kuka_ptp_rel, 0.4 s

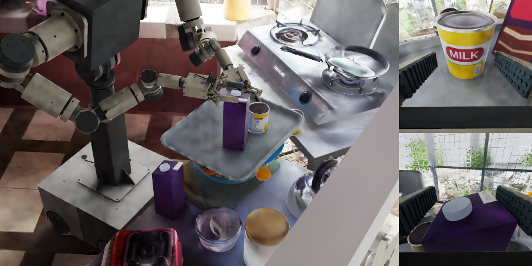R joints 156 -108 36 63 -35 -45 -118, 710 -75 362, 95 31 -2, 31 -95 3, 74. L joints -129 -102 147 -81 21 50 -42, 695 57 197, 79 -45 -41, -49 -87 1, 75. Base. Camera 1343 -1302 1326, -42 65 -63, 84 54 0

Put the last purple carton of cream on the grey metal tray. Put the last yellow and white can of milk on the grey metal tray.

R: PTP_REL {A1 0.84, A2 -0.12, A3 0.37, A4 4.10, A5 2.72, A6 -3.59, A7 -3.53}
R: GRIP(74.9)
L: PTP_REL {A1 0.24, A2 0.02, A3 -0.38, A4 -5.33, A5 -1.40, A6 4.81, A7 3.03}
L: GRIP(75.6)
